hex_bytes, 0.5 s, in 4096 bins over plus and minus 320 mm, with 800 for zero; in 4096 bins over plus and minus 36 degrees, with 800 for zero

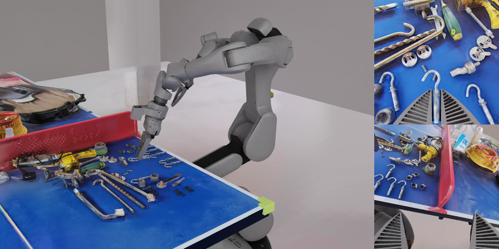R -110 599 2028, -69 66 -29, -62 -34 70, 119. L -198 731 1621, -36 93 -10, -26 1 97, 12. Camera 795, 0 34 94, 100 0 0

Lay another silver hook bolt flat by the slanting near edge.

8008008008008008000217337E98149857E4410FFF
